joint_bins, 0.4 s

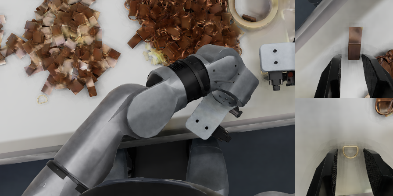R joints -40 -68 49 25 14 -11 68, 245 -228 12, -3 42 -91, 100 4 -1, 32. L joints -98 -20 -107 65 11 -58 -53, 185 -114 14, -4 3 -100, 58 82 0, 25. Camera 133 -6 715, 8 3 -100, -1 -100 -3

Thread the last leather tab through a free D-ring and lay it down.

127 128 129 128 128 127 130 0 128 128 128 125 128 130 127 0
